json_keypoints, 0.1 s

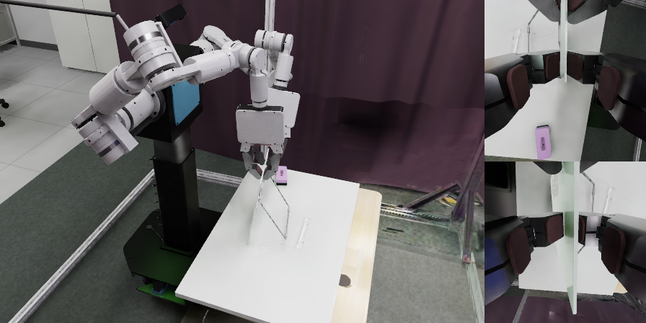R 443 -144 241, 5 6 -100, 99 13 6, 14. L 427 -71 241, -2 -44 -90, -98 -16 10, 14. Camera 787 -1302 1131, -28 78 -56, 94 34 0
{"right": {"points": [436.9, -150.8, 360.6, 426.1, -146.0, 240.0, 459.7, -141.5, 242.0]}, "left": {"points": [429.5, -18.6, 348.4, 410.2, -74.0, 242.4, 443.2, -68.7, 238.9]}}

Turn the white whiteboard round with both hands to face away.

{"right": {"points": [425.9, -153.5, 370.1, 418.8, -150.0, 249.2, 451.7, -145.3, 252.0]}, "left": {"points": [419.2, -24.0, 360.2, 401.7, -76.3, 252.3, 434.3, -71.2, 249.6]}}
